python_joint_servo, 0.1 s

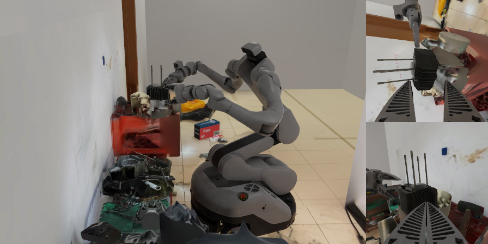R joints -87 -38 64 -137 62 -42 44, 440 -299 408, 79 60 -14, 60 -80 -1, 0. L joints 15 58 30 -125 4 -18 -40, 488 -78 401, 31 -91 -26, -16 22 -96, 80. Camera 1066 1746 934, -32 -88 -34, -94 35 0
right.servo_j([-1.524, -0.662, 1.123, -2.390, 1.083, -0.727, 0.766])
right.gripper.move(0.000)
left.servo_j([0.259, 1.019, 0.517, -2.180, 0.074, -0.308, -0.692])
left.gripper.move(0.080)

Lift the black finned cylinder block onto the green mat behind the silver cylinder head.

right.servo_j([-1.519, -0.670, 1.103, -2.370, 1.064, -0.707, 0.772])
left.servo_j([0.234, 0.983, 0.542, -2.163, 0.143, -0.338, -0.678])
left.gripper.move(0.081)
